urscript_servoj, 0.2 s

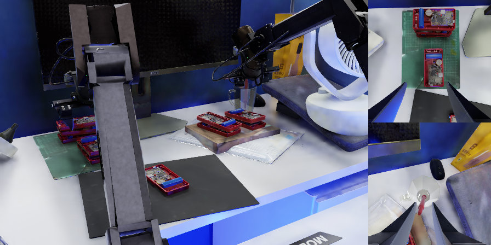R joints 5 125 100 -22 26 17, 575 -338 120, 63 -40 -67, -43 -89 13, 33. L joints -13 130 118 -52 -6 -11, 538 194 104, 45 1 -90, -1 -100 -2, 80. Camera -327 438 427, 81 -48 -35, -51 -86 -1
servoj([0.0808, 2.1760, 1.7508, -0.3910, 0.4457, 0.2928]) # right
rq_move(159) # right
servoj([-0.2328, 2.2652, 2.0655, -0.9027, -0.1100, -0.1877]) # left
rq_move(23) # left

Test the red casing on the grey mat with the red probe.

servoj([0.0820, 2.1741, 1.7629, -0.3897, 0.4156, 0.2844]) # right
rq_move(255) # right
servoj([-0.2316, 2.2690, 2.0630, -0.9028, -0.1100, -0.1873]) # left
rq_move(24) # left
